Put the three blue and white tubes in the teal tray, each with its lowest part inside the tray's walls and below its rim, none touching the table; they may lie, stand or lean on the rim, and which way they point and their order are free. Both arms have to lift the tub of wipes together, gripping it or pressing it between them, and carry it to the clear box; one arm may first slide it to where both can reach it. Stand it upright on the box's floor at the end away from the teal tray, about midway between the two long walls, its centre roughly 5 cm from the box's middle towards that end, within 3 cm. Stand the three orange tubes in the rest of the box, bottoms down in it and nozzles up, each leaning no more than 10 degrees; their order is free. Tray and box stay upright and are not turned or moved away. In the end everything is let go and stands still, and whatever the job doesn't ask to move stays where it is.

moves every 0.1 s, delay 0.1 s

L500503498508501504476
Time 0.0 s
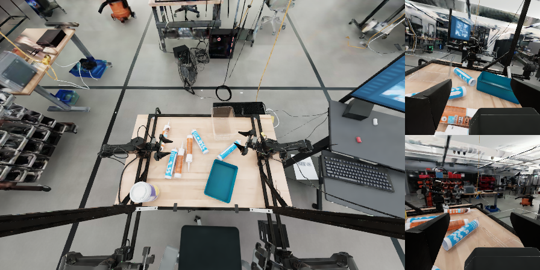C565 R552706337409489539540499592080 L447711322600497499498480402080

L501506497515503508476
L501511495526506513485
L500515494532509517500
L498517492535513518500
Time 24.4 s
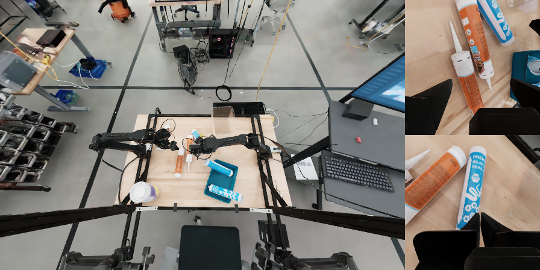C565 R500733334486586549573475564000 L448731325557582495578444471079

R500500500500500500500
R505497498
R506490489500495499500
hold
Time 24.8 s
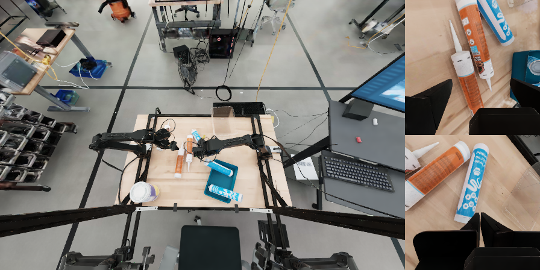C565 R502730331485586549569474567000 L448731325557582495578444471079

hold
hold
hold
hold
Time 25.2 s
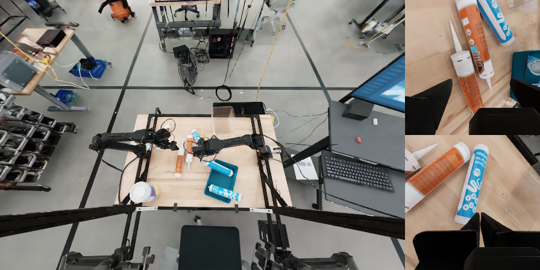C565 R502730331485586549570474567000 L448731325557582495578444471079

hold
R496505503500503501540
R492509507500506502540
R484518514499512504540
R478524519499516506539
R481521516500513506526
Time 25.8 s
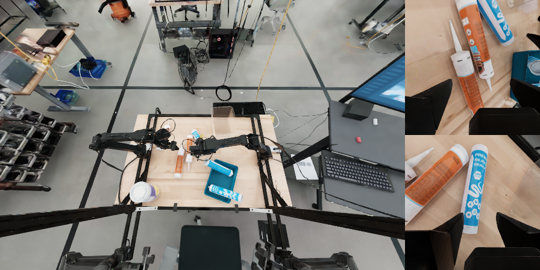C565 R498735335487586550578478559048 L448731325557582495578444471079

R487515511500508504513
R494506504500503502500
R498501501
hold
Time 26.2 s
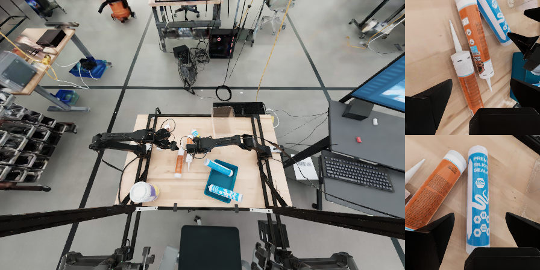C565 R493741339489585551585481550067 L448731325557582495578444471079

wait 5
R500509503
R500517506
R499530511
R499539514
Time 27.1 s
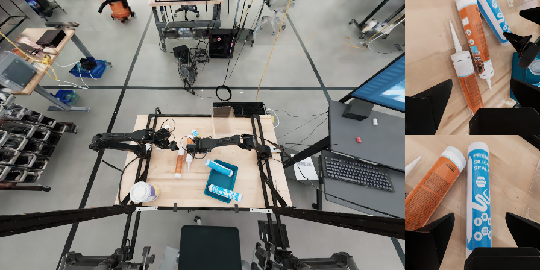C565 R493745340488585551585482550067 L448731325557582495578444471079

R500533511
R500523507
R499509503500500501460
R499503501500500500460
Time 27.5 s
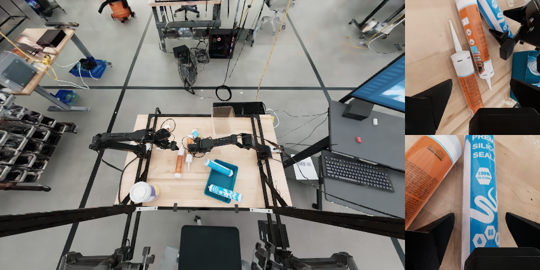C565 R494756344488585551585482550061 L448731325557582495578444471079

R500501500500500500460
R499500499500500500460
R500500499500500500460
R500499500500500500460
